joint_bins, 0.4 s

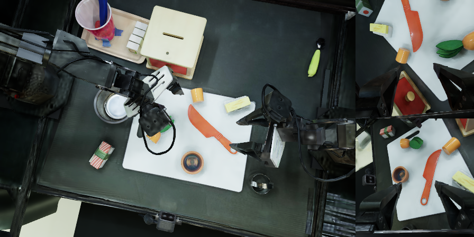R joints 8 -25 58 -16 7 49, -48 -129 134, -10 75 -65, 89 -23 -40, 61. L joints 0 -2 36 8 21 42, 13 51 98, 3 -57 -82, -64 63 -45, 61. Camera -107 12 704, 12 2 -99, 19 -98 0

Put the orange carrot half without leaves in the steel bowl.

128 128 128 128 128 128 255 130 168 79 142 174 176 255
